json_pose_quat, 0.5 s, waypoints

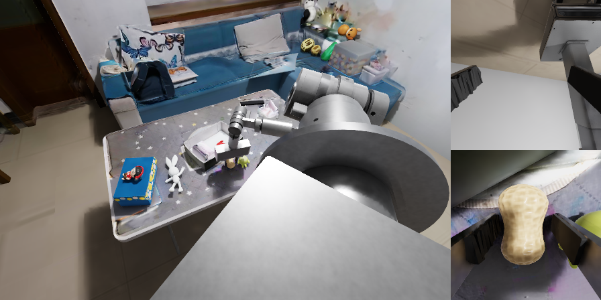R 454 -627 22, 16 -13 -98, -60 -80 0, 56. L 542 450 161, -73 0 -68, 0 -100 0, 96. Base. Head -52 48. Camera 40 -49 918, 41 -53 -75, -80 -60 -1
{"right": {"position": [0.454, -0.627, 0.022], "rotation": [0.035, 0.943, -0.315, 0.098], "gripper": 0.056}, "left": {"position": [0.542, 0.450, 0.161], "rotation": [0.001, 0.918, -0.002, -0.397], "gripper": 0.096}, "base": [0.000, 0.000, 0.000], "head": [-0.916, 0.839]}

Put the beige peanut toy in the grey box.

{"right": {"rotation": [0.035, 0.944, -0.314, 0.098], "gripper": 0.013}, "left": {"position": [0.543, 0.450, 0.161], "rotation": [0.001, 0.920, -0.002, -0.391]}, "head": [-0.915, 0.839]}
